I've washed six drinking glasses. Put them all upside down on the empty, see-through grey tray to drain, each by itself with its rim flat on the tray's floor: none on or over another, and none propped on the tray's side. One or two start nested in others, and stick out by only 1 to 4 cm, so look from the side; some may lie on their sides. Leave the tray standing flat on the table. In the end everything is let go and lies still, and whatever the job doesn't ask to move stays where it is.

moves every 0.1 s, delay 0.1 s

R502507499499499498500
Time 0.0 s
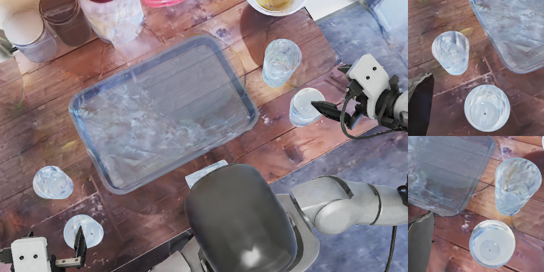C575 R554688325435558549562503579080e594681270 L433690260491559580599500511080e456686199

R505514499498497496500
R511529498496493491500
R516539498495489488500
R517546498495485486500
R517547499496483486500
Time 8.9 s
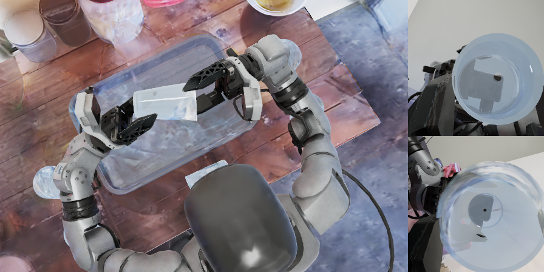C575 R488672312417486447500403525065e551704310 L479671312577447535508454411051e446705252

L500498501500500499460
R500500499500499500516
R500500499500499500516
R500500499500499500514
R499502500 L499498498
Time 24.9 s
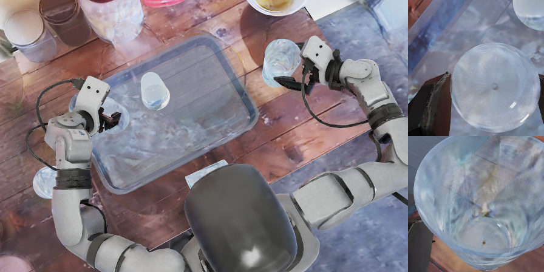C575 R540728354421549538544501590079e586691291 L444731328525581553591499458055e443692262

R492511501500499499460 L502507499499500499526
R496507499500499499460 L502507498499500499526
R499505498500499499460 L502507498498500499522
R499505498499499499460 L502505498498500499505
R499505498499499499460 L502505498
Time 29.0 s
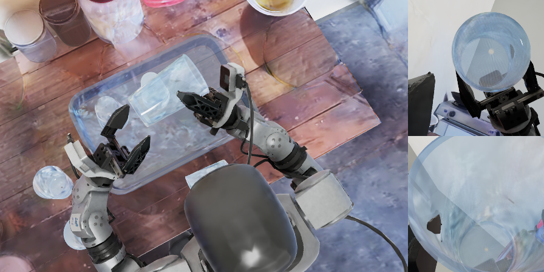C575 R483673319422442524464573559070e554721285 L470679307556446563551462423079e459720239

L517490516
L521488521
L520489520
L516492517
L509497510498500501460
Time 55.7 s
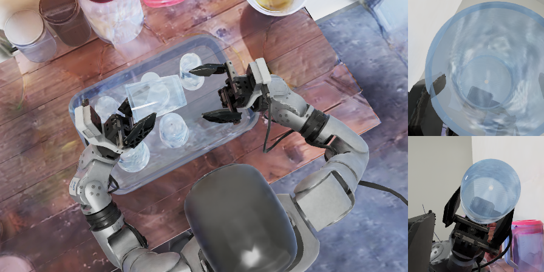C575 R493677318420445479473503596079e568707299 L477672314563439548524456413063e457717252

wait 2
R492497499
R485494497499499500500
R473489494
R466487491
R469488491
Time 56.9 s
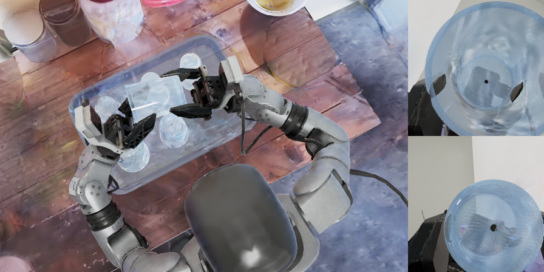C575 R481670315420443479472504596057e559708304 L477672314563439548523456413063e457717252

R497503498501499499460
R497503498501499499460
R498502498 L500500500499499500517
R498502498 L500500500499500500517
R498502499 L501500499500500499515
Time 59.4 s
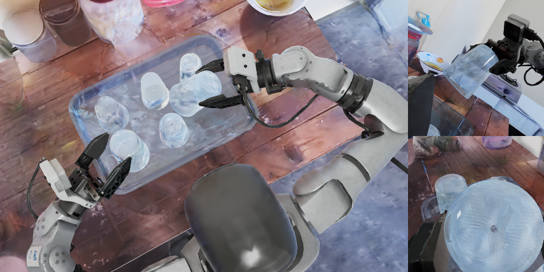C575 R495693325409540492492502600057e577677307 L461681295559484579563449442079e448707225

R517550513500510464490 L490498489493492510500
R519557514500511463490 L491498491494492508500
R519561513500510468490 L492498493495494506500
R518560512500509473490 L493498494496495504500
R514548512501507483490 L494499497498496502500e499499500
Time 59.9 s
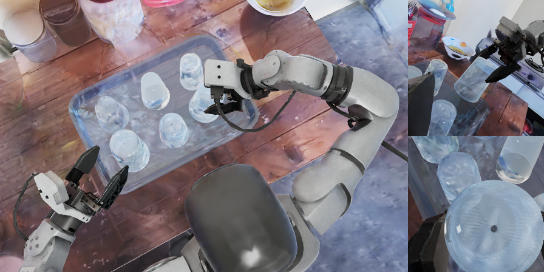C575 R500714327435576499501503600057e570676312 L459681291554498584573452451079e447703220

R509534510501505490490e494516503 L495500499499497501500e500502502
R507518510502504496490e499511500 L496500500
R505508509502503498490 L495501500
R504499510503503499490 L495501500
R503499509502503499490 L495501500
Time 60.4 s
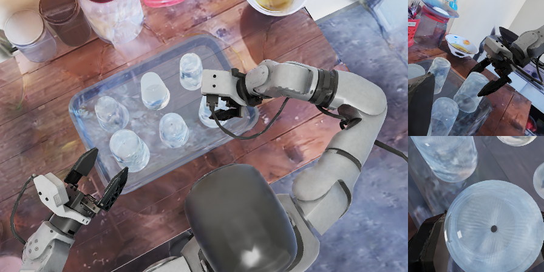C575 R502722328441581500504502600057e568680313 L458680290553499585574453452079e446702220

R503499508501503499490 L496501500
R503499507 L497501501
R502500506
R501500504
R501500503
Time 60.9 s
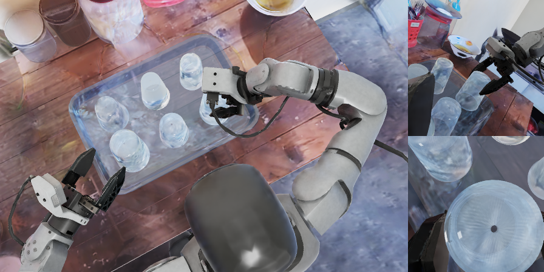C575 R502722329442581502506502600057e568680313 L457680290552499585575452454079e446702220

hold
hold
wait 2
R500507500
R500515500
R500522499
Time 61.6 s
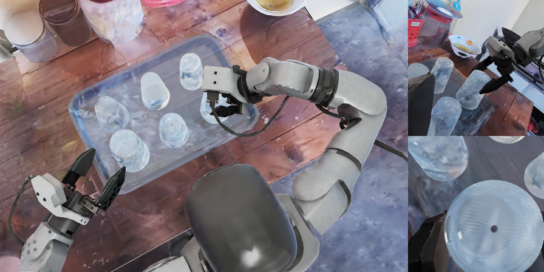C575 R502724330441581503507501600057e568681313 L457681290552499585575452454079e446702220

R500524498
R500520499
R500516499
R500510498500499500524
R500506498500499500524
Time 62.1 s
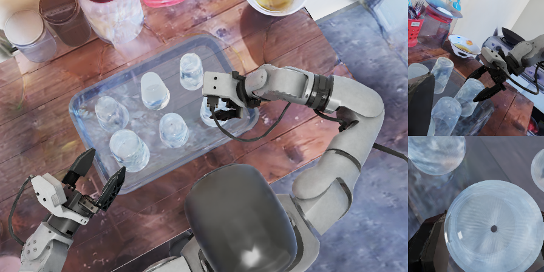C575 R502731330441581503507501600059e568684313 L457681290552499585575452454079e446702220

R500503498500499500521
R502505497
R502505496
R503505496
R502504496
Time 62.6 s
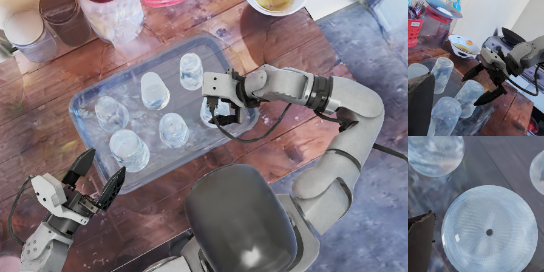C575 R502731330441581504507500600079e569684312 L457681290552499585575452454079e446702220

R504494497
R506485498
R513468500
R516454501
R529445509
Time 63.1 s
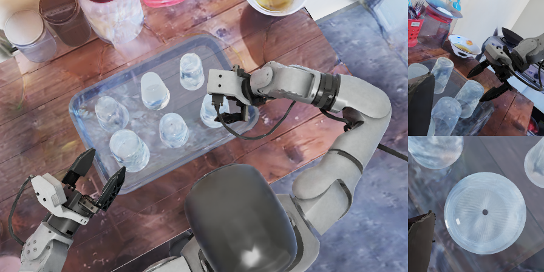C575 R507723332443582505507499600079e572678310 L457681290552499585575452454079e446702220

R536443513
R538448518
R535453522
R528466518
R522475516
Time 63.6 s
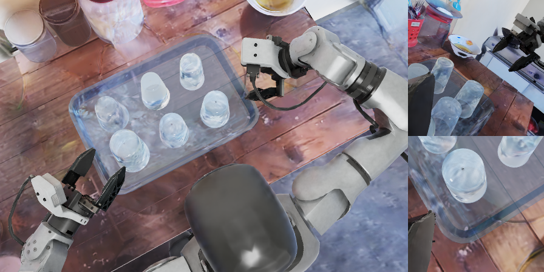C575 R522703337442581502506501600079e578666304 L457681290552499585575452454079e446702220

R512486509e501500499
R506493506
R502495504
R501495504
R501497503
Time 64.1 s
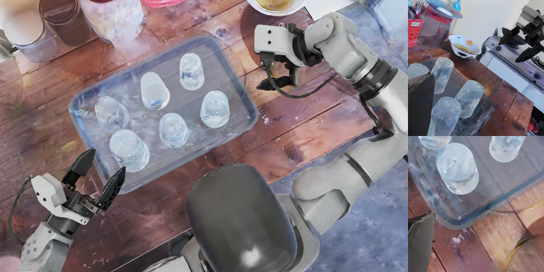C575 R525700339442581502505501600079e579665303 L457681290552499585575452454079e446702220

R501497503
R501498502
hold
hold
hold
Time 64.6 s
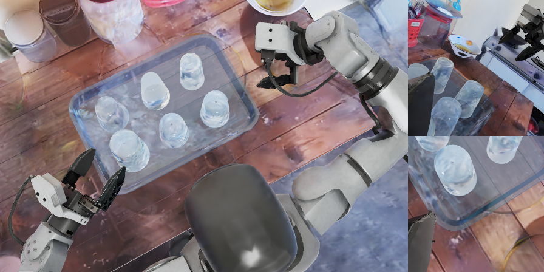C575 R525699340441581503506501600079e579665303 L457681290552499585575452454079e446702220

hold
hold
hold
hold
hold
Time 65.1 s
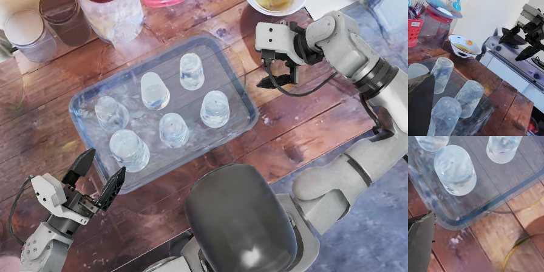C575 R525699340441581503506501600079e579665303 L457681290552499585575452454079e446702220

hold
hold
hold
hold
hold
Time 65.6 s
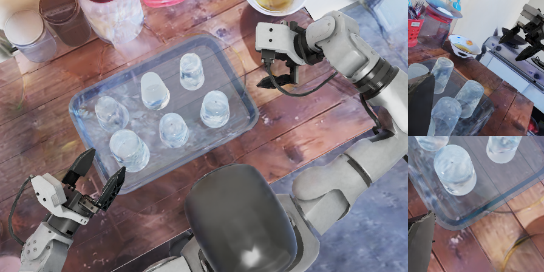C575 R525699340441581503506501600079e579665303 L457681290552499585575452454079e446702220

done
